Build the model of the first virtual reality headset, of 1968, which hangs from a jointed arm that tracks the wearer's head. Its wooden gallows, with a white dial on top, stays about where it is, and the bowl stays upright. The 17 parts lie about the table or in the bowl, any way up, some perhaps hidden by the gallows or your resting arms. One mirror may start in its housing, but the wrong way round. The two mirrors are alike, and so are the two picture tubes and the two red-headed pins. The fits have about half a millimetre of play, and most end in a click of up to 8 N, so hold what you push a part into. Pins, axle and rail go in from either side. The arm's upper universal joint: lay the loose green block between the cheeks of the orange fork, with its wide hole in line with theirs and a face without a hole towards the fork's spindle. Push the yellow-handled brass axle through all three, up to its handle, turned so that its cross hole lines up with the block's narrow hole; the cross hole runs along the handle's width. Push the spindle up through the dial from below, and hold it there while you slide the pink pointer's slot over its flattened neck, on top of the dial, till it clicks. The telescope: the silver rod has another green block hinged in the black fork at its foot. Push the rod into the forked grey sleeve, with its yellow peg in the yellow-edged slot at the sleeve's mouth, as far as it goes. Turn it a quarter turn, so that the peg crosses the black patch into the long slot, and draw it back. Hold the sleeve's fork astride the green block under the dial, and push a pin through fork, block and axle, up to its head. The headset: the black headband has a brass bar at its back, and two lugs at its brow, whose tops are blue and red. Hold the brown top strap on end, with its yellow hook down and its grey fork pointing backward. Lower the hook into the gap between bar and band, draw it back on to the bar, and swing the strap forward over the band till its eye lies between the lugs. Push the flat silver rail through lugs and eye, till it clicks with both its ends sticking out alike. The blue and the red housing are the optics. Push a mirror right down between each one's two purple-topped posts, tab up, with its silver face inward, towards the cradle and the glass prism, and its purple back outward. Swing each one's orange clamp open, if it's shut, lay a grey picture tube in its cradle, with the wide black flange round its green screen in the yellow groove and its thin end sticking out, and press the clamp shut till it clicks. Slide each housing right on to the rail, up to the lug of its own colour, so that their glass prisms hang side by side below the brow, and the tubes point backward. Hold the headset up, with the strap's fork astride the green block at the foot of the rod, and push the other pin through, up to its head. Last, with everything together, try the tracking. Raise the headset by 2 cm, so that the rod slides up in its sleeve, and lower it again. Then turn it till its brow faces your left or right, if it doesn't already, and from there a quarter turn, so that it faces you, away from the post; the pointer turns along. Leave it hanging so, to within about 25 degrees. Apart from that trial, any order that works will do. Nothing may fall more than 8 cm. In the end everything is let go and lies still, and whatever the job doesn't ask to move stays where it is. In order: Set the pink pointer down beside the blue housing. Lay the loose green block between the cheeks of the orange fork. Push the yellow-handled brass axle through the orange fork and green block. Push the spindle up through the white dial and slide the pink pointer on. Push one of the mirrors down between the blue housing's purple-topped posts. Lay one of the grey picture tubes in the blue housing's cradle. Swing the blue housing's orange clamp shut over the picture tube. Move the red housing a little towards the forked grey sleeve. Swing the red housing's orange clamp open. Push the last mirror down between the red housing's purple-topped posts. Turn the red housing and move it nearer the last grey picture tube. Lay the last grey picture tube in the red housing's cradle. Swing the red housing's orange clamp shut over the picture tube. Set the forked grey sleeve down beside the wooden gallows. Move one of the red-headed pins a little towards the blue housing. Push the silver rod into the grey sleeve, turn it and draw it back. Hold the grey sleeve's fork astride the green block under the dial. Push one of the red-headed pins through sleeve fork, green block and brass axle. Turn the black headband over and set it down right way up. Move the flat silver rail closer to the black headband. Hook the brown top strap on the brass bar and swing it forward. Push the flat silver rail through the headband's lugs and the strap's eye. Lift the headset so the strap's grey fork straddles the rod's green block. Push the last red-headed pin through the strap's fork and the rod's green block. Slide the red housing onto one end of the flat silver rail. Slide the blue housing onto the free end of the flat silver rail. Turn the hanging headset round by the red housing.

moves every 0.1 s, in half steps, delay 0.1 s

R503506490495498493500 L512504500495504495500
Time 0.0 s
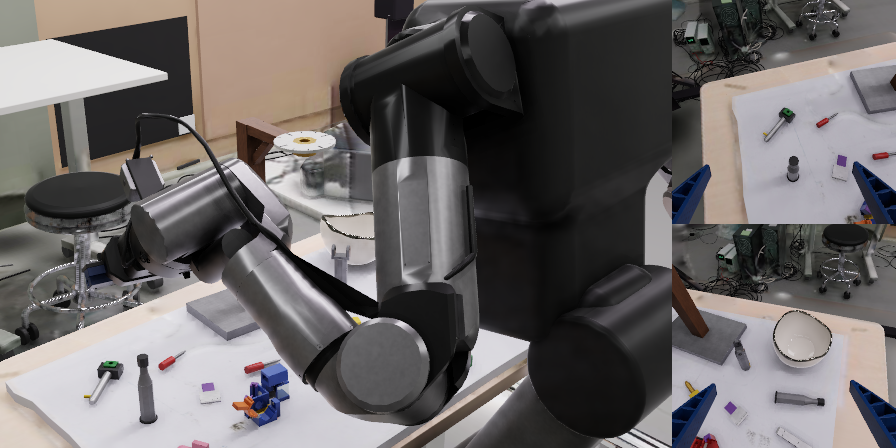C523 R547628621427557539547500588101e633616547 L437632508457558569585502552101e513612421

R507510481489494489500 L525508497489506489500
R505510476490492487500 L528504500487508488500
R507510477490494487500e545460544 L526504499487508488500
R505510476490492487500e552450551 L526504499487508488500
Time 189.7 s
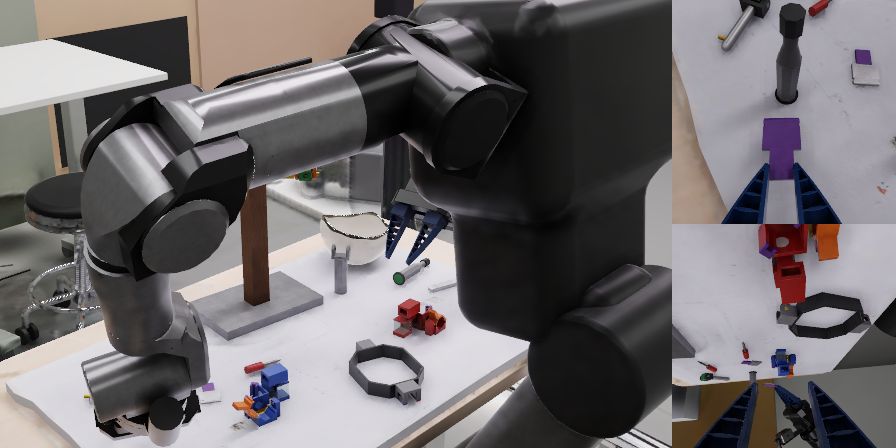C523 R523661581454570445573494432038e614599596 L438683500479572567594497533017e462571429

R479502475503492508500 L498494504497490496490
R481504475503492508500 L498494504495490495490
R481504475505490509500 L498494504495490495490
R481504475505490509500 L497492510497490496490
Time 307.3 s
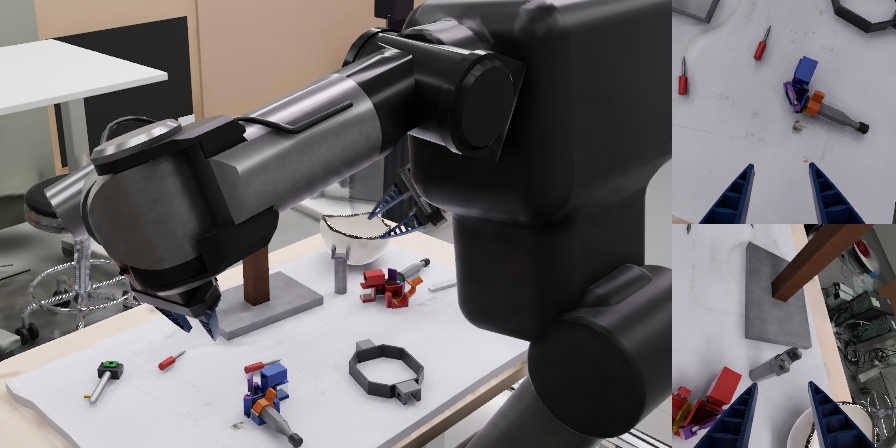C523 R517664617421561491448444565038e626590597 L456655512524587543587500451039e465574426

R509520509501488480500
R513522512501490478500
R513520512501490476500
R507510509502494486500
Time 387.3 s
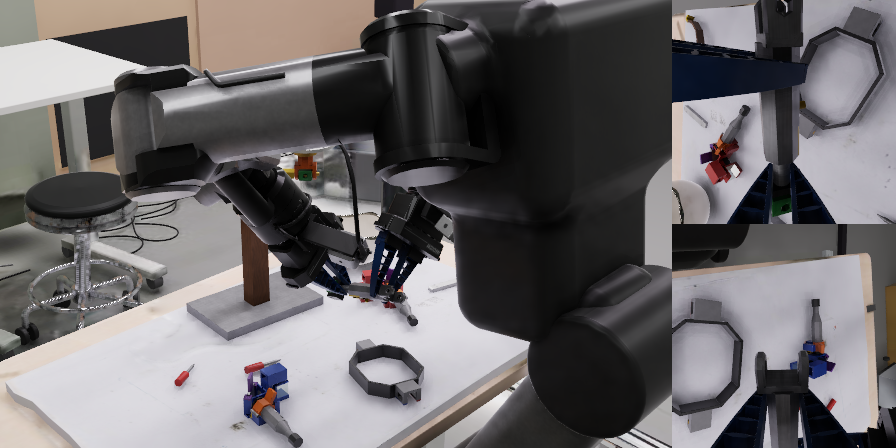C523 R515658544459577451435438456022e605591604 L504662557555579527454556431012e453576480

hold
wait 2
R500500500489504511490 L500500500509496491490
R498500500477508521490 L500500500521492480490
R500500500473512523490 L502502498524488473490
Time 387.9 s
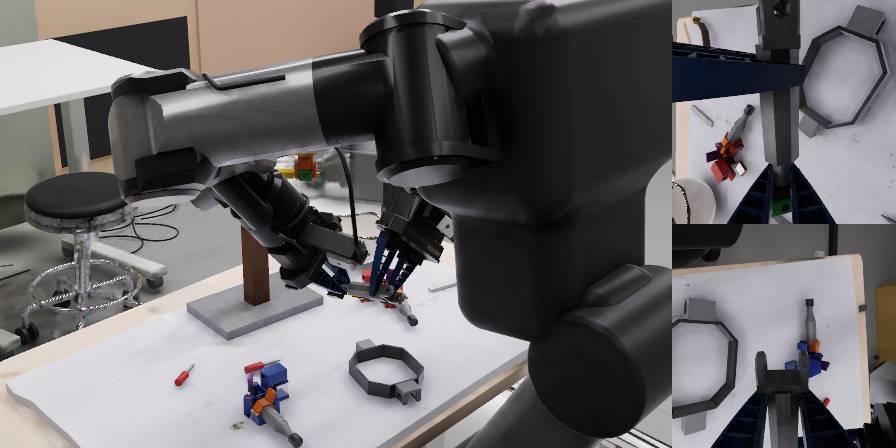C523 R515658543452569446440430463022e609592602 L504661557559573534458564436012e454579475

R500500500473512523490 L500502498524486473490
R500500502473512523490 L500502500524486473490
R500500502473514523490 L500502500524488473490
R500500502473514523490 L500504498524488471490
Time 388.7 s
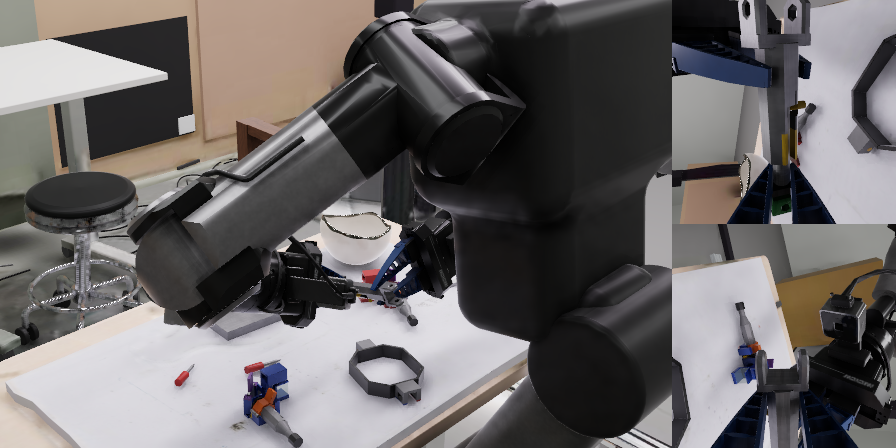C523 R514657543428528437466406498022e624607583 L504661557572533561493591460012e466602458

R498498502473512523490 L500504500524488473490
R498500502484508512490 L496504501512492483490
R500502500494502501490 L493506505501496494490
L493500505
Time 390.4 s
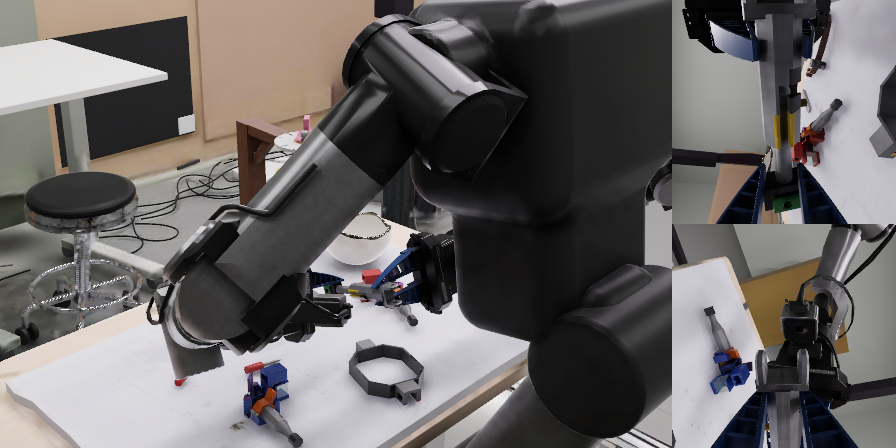C523 R514657543422510438477404513022e623614573 L502662559571515569508595471022e473611462

hold
L491500491500500500508
L482498484498500500508
L476500481496498499505
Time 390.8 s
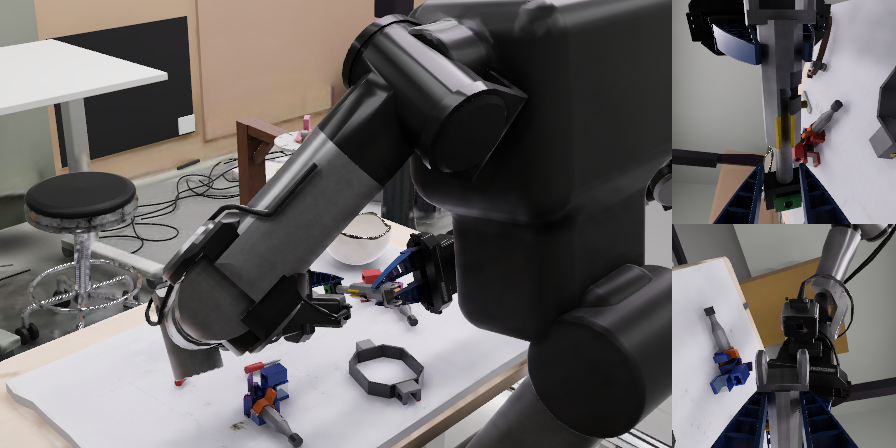C523 R514657543422510438477404513022e623614573 L502662558571515569508595471027e473610461

L476498481
L478498481498498500500
L476500481496498499500
L477500479
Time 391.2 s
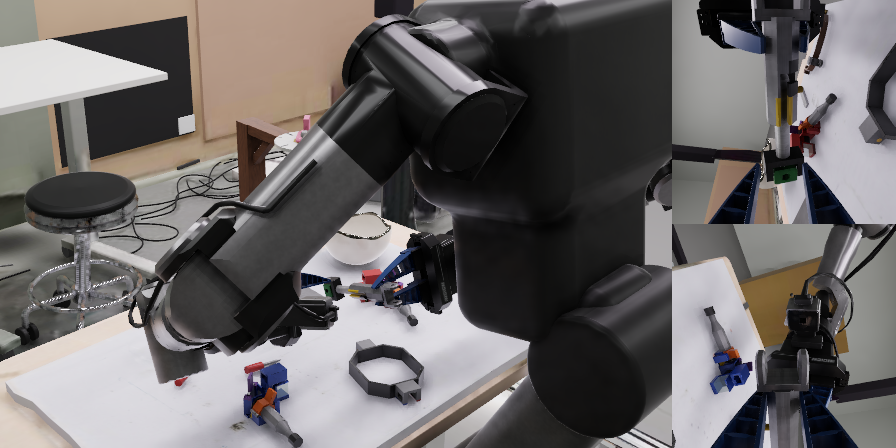C523 R514657543422510438477404513022e623614573 L496661554571516569509595469030e471609459

L482500486498498500500
R493492505495506495490 L481504492490494497500
R489486511487510490490 L477508491483490494500
R490484513485512490490 L475510489481490493500
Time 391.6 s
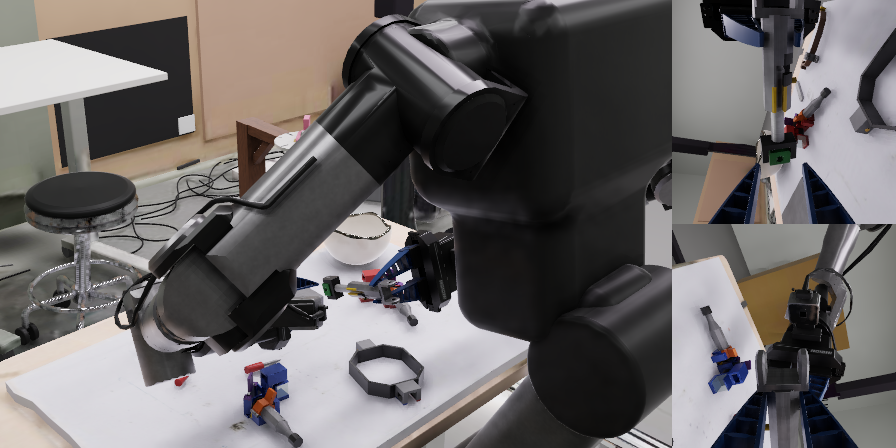C523 R512655544420510441474405519022e624614573 L492661552568519571513592463030e470607456

R495490509491510493490 L485508490487492494500
R493490509489510491490 L485508492487492494500
R488486513483512488490 L481512492481490493500
R488484513483512490490 L475512491479490493500
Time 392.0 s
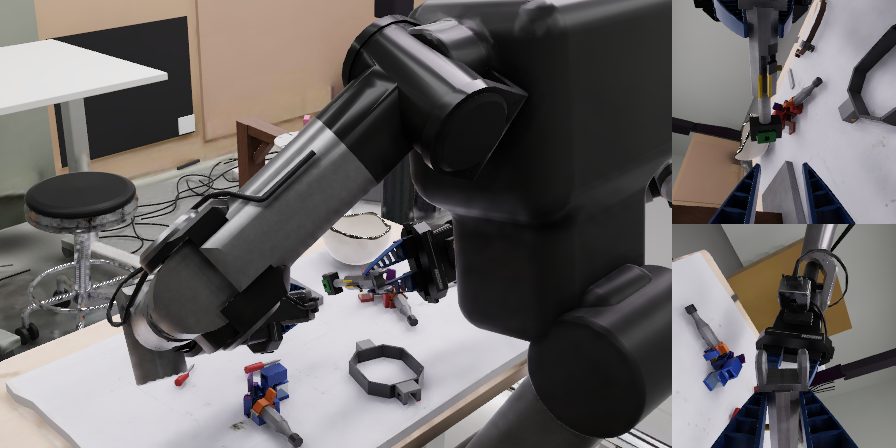C523 R510652547416510446470410530022e626612573 L487664550564525573520586453030e468604454

R491484511483512490490 L477510491481490493500
R491484511483512488490 L475510493481490493500
R489484509483512488490 L477510491479490493500
R489486509481512490490 L477510493481488493500
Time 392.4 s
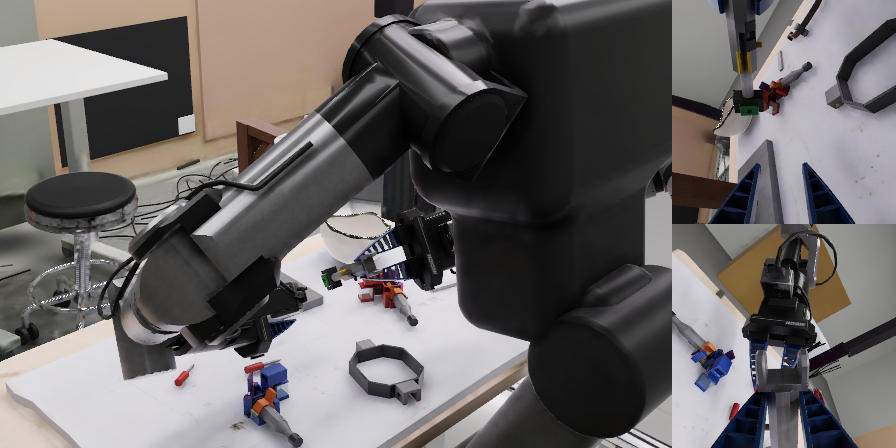C523 R507648550412511453466417544022e628611574 L482666548560532573529576442030e466601452

R491486509481512490490 L477510493481488493500
R491486511483514490490 L477510491481488493500
R489484511483512490490 L475508493483488494500
R489484509481512490490 L475510493481486492500
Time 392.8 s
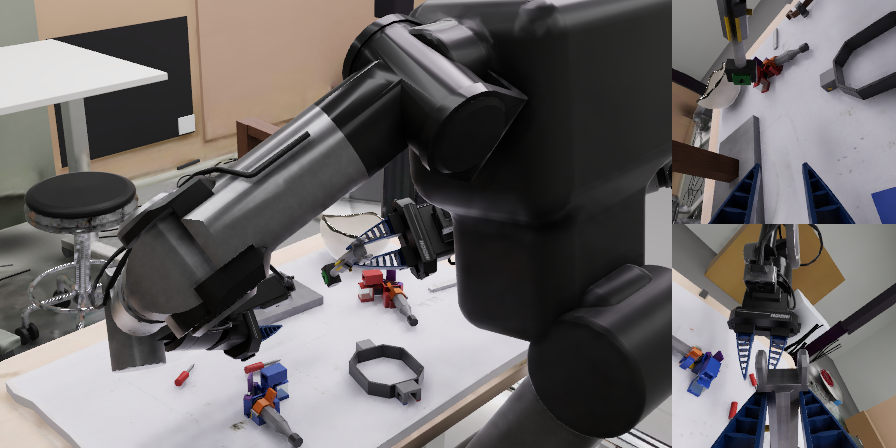C523 R505645553409511460466427559022e629609575 L476668547555540574539566436030e464597450

R489482511481512490490 L475510493481486493500
R489484511481512492490 L477510493483486494500
R486486512483512494490 L477510491483486494500
R487488510481514493490 L477510491483486492500
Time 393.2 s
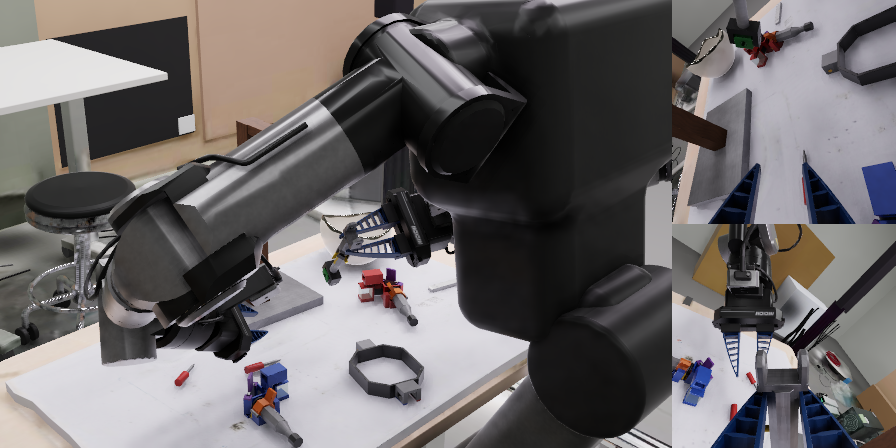C523 R502641556406512468467438571022e630608576 L471670545549547574550554432030e462594449

R486490512481514493490 L475510493483486494500
R486492512481512493490 L475512493483484494500
R484492512481512493490 L475510493483484494500
R482492512480512495490 L477512491483484494500
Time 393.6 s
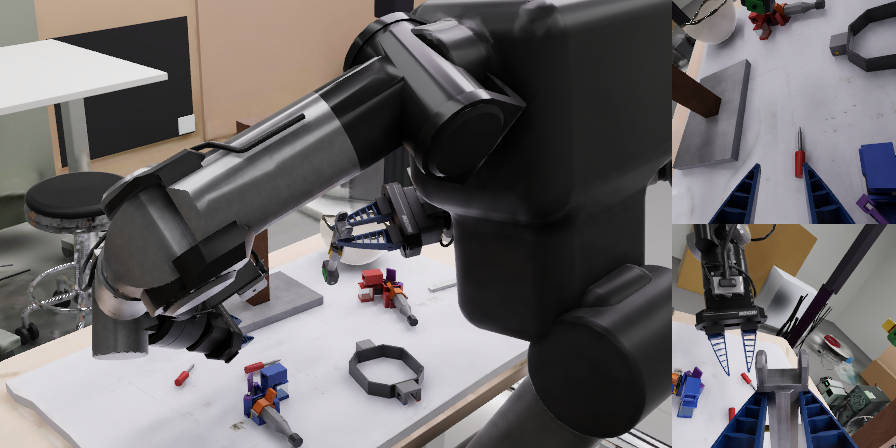C523 R499640559404512474472449581022e629608576 L466672544544553573560544433030e460591449

R482496514480514495490 L477510493485484494500
R482498514480514495490 L477510491485484494500
R482498514480512497490 L475510491485484494500
R482498514480512497490 L475510493485484494500
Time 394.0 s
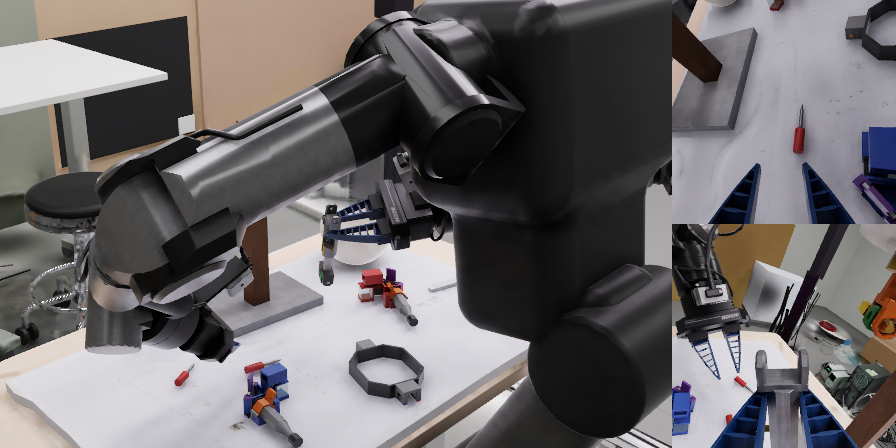C523 R496639563402512482479462590022e628610576 L461674542537559572570532437030e458588449

R481500520480514495490 L475512493485482494500
R481500520480514497490 L475512491487482494500
R480500516478514497490 L477510491487482494500
R481504520478514497490 L475510491487482494500
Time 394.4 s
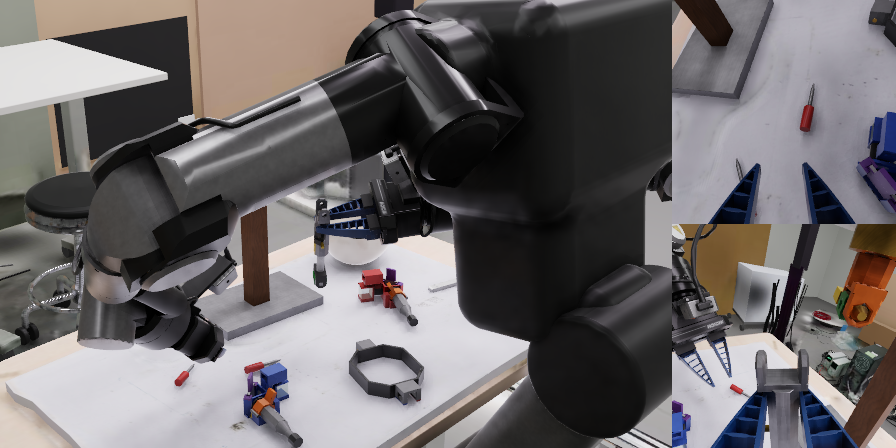C523 R491639567401513491488479597022e625613574 L455677540530565569581520446030e457585450

R482502518482514498490 L477510493487482494500
R482502518482514498490 L477510493489482495500
R484498514484512498490 L479508493490484497500
R486500512488508498490 L485506494492488497500
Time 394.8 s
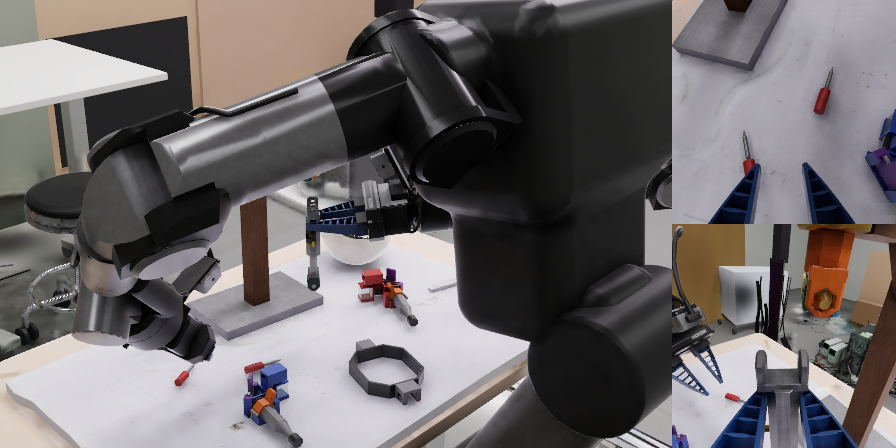C523 R488639570401514498497492600022e623615572 L449679539524570567589513456030e456582451

R491492509490506499490 L487506494492490497500
R493488509494504499490 L486506496492490497500
R493484505496504499490 L484506496494490497500
R496488503496504499490 L487506494494492499500
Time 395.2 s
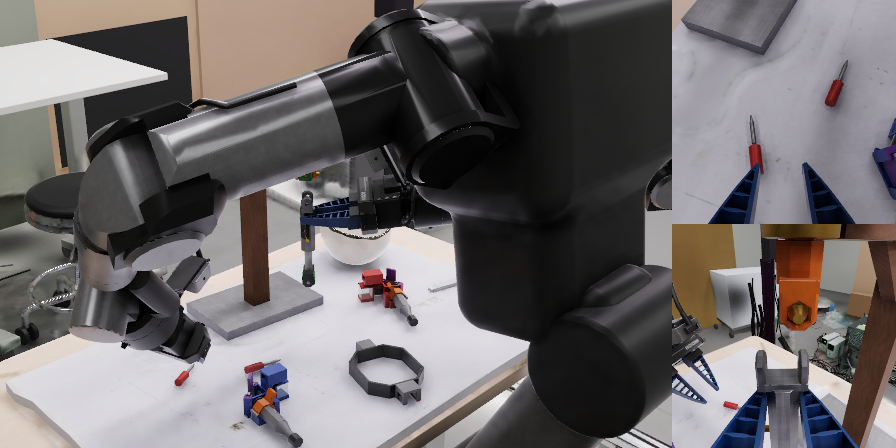C523 R487638572401515501500497600022e621615572 L447680538521572566592508461030e455581452

R496486501496502499490 L489506495494492499500
R496490501496502499490 L490504497494492499500
R498490502 L492504497496494498500
L492502497496496498500
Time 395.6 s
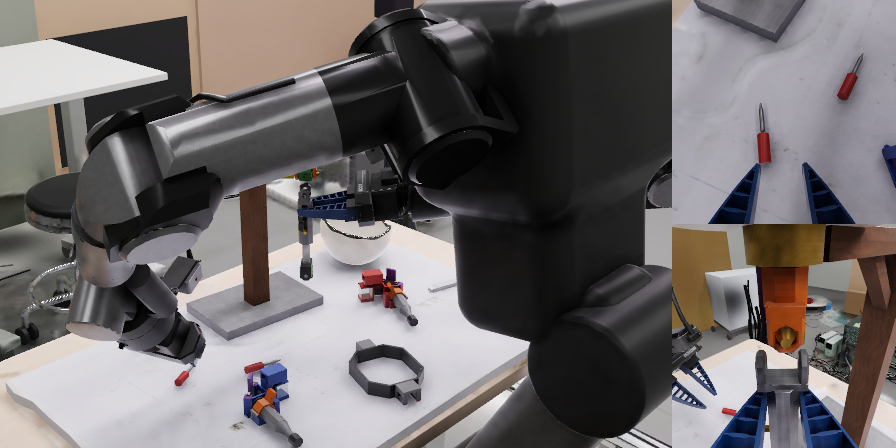C523 R486635573401515502503500600022e621615573 L445681537518575564594505467030e454580453

L490504497496494498500
L492504499496494499500
L492506497496492499500
L494504499496494499500
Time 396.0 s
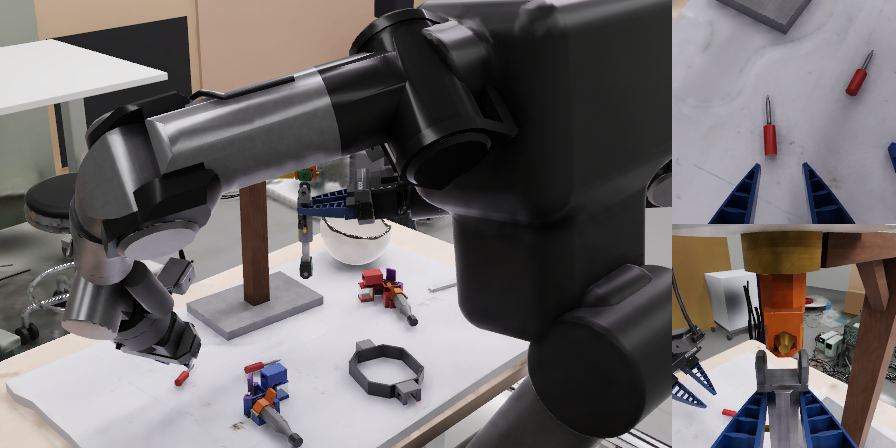C523 R486635573401515502503500600022e621615574 L443682536516576563596503472030e454579454

L494504497496494498500
L492502497496494498500
L490504497494494497500
L490504499494494499500
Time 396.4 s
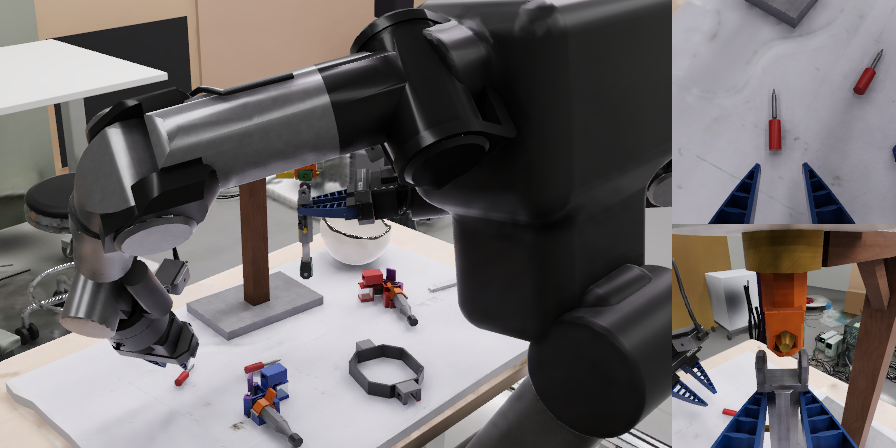C523 R486635573401515502502500600022e621615574 L441682536515578561597501476030e453578455

L494502499
hold
hold
hold
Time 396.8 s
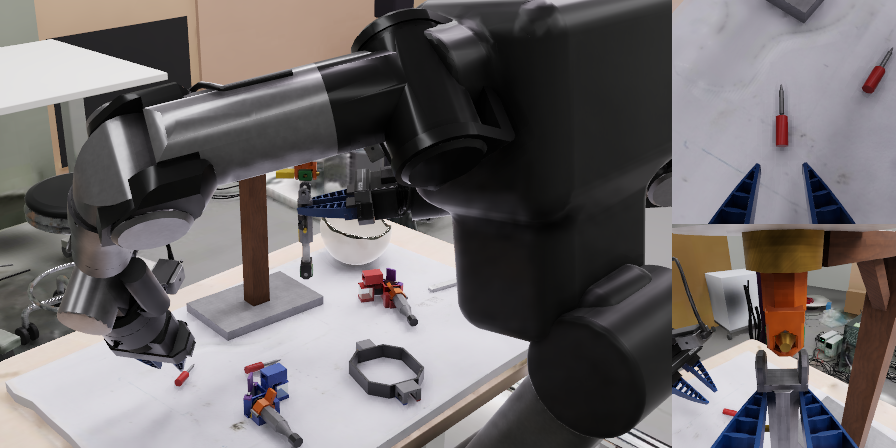C523 R486635573401515502502500600022e621615574 L440683536513579560598500478030e453578457

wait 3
L501510506
L502518512
L504520515
L500518512
L501514510
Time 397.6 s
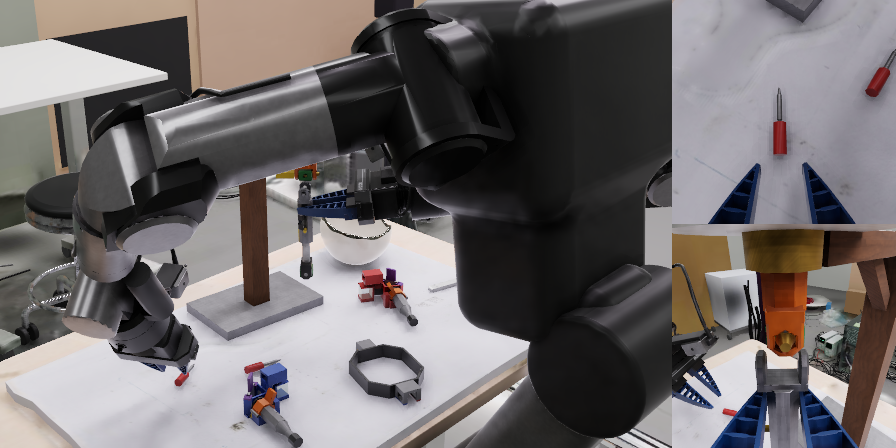C523 R486635573401515502502500600022e621615574 L441686538514579560597500478030e454580459

L501514508
L501514508
L501512508
L501510508
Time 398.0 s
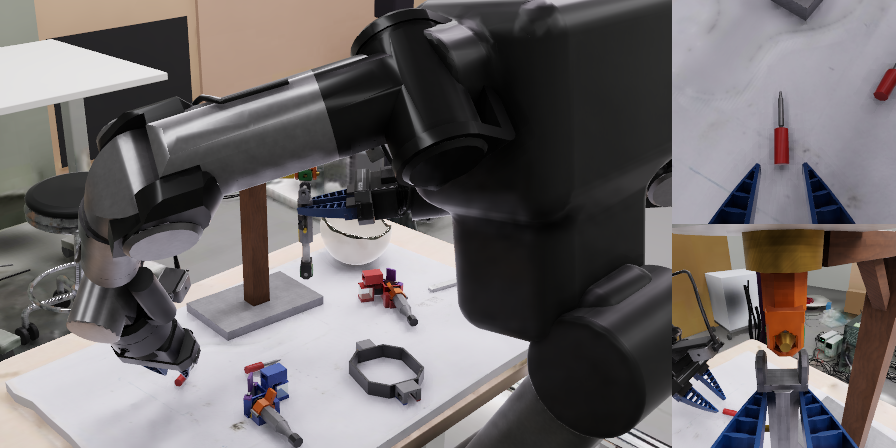C523 R486635573401515502502500600022e621615574 L441688540513579560597500478030e454583461

L501510506
L501510506
L499508504
L499506504
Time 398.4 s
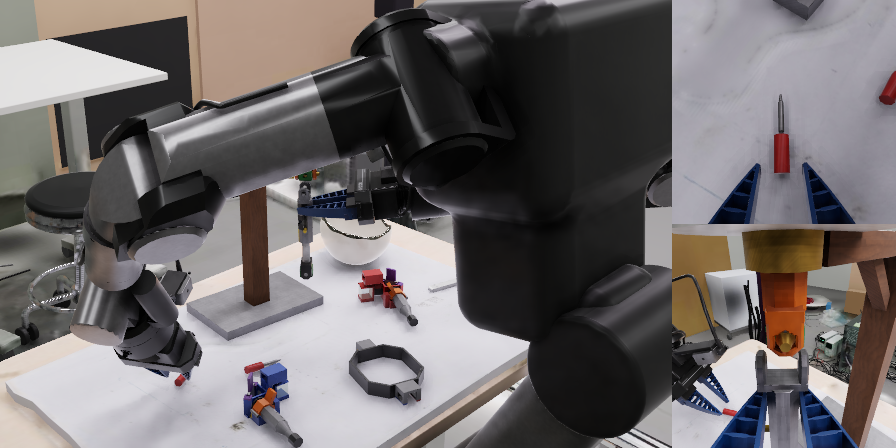C523 R486635573401515502502500600022e621615574 L441690541513579560597501477030e455585463

L501508504
L503508506
L501508506
L499508504
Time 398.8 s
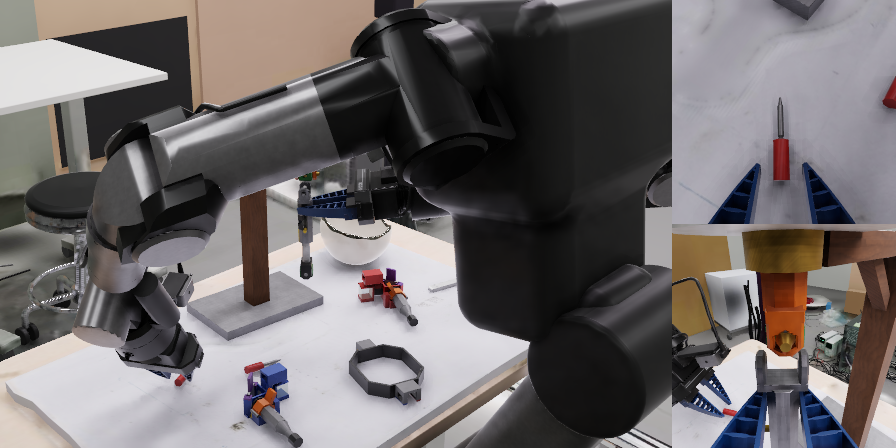C523 R486635573401515502502500600022e621615574 L442691543513579560597500477030e455586464

L501508504
L502506502
L501506504
L499508504
